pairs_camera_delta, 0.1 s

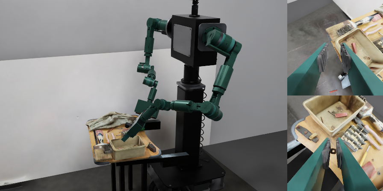R -13 201 1929, -32 93 -17, -90 -24 36, 12. L -107 243 1683, -62 67 40, 23 -34 91, 25. Camera 966, 0 -94 -34

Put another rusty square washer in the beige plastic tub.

R: position x=-17 y=+18 z=-50 rotation rx=-1.8 ry=-17.6 rz=-1.0 grip=-6 | L: position x=+0 y=+1 z=-2 rotation rx=+0.1 ry=+0.0 rz=+0.1 grip=-1
